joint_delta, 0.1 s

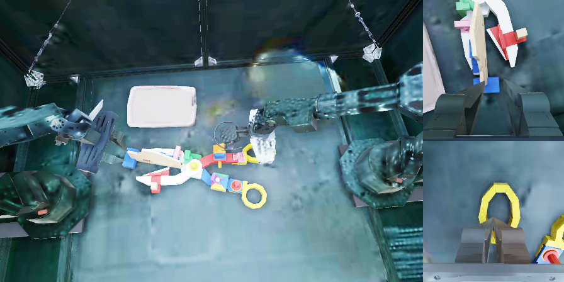R joints -18 10 26 0 52 -17, 103 -133 39, 0 1 -100, -100 1 0, 0. L joints 33 -29 51 -15 54 -122, 83 244 130, -6 -32 -95, -94 33 -5, 27. Camera -168 27 795, 37 -3 -93, -9 -100 -1

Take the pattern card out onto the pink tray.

R502499502499497500500 L548581511441432550501
